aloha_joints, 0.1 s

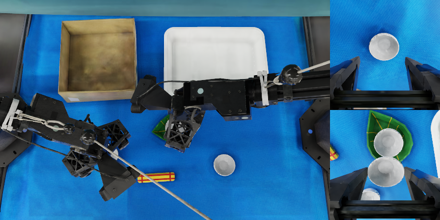R joints 0 17 4 1 69 19, -1 -41 97, -1 1 -100, 94 -35 -1, 55. L joints -12 1 33 0 56 40, -65 156 71, 0 0 -100, -63 78 0, 69. Camera -167 5 798, 28 0 -96, 2 -100 0
[-0.207, 0.015, 0.572, -0.004, 0.977, 0.692, 0.98, -0.008, 0.302, 0.071, 0.018, 1.199, 0.336, 0.78]

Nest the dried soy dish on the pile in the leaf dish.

[-0.208, 0.018, 0.571, -0.003, 0.979, 0.695, 1.00, -0.010, 0.304, 0.086, 0.017, 1.195, 0.344, 0.20]
